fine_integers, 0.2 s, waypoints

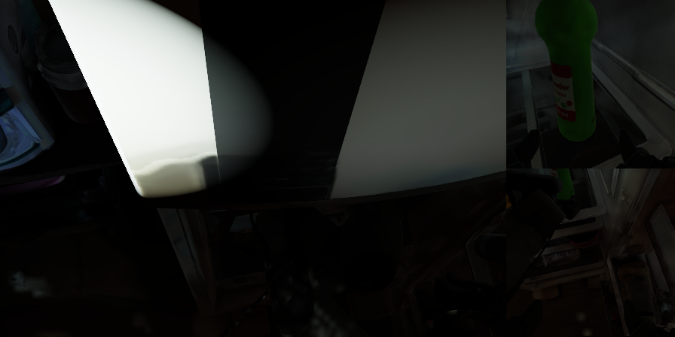R 243 -309 256, 48 0 -88, 0 -100 0, 89. L 551 -213 81, 87 -16 -47, -18 -98 -1, 89. Camera 35 -14 1091, 39 2 -92, 6 -100 0
24326,-30864,25627,-30408,-9,-7783,8910,55138,-21256,8118,26060,-2408,15736,8913

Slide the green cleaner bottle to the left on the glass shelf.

24326,-30864,25628,-30409,-9,-7783,8913,58000,-20628,7464,26121,-2330,15569,8915
